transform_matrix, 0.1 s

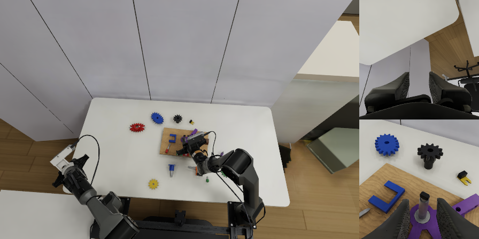R 351 -28 89, 81 38 -44, 45 -89 5, 28. L 146 488 207, 42 54 -73, -79 62 1, 32. Camera -95 6 1091, 49 0 -87, 3 -100 1
right matrix: 0.373 0.446 0.814 0.351 0.232 -0.894 0.384 -0.028 0.898 0.046 -0.437 0.089; gripper: 0.028
left matrix: -0.455 -0.788 0.415 0.146 -0.573 0.616 0.540 0.488 -0.681 0.008 -0.732 0.207; gripper: 0.032

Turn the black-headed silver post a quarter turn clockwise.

right matrix: 0.338 0.589 0.735 0.354 0.227 -0.808 0.543 -0.032 0.914 -0.017 -0.406 0.093
left matrix: -0.456 -0.788 0.415 0.146 -0.573 0.616 0.540 0.488 -0.681 0.009 -0.732 0.207
